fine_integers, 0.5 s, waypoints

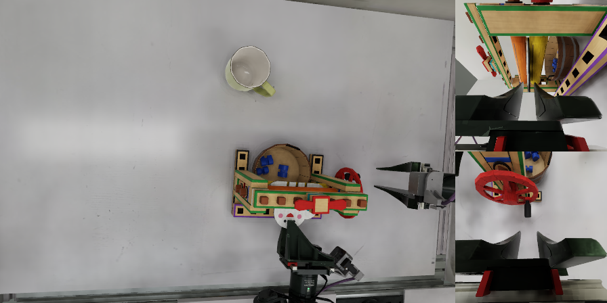R 366 -258 97, 1 76 -65, 100 -2 0, 38. L 265 -38 117, 100 -5 -2, -2 0 -100, 22. Camera 449 208 702, -5 -17 -98, 4 -99 16
36613,-25753,9690,-17276,-16962,-7924,3787,26520,-3797,11720,-11975,12612,-12334,2205

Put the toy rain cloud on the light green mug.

36607,-25750,9690,-17270,-16963,-7922,3850,26533,-3836,11724,-11975,12612,-12334,0
